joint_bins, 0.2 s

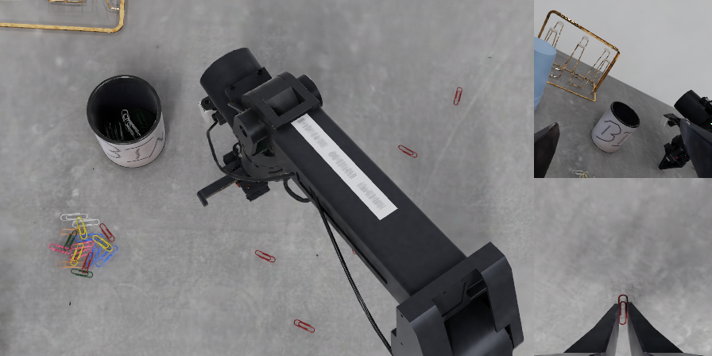R joints 33 134 112 -66 1 2, 387 -52 24, 2 0 -100, 52 -85 1, 6. L joints 0 3 16 -17 14 -34, 220 254 220, 96 -25 -10, -15 -81 56, 88. Camera 154 -3 868, 27 -6 -96, 0 -100 6

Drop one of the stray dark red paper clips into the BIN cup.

132 112 143 120 127 121 0 128 128 128 128 128 128 255
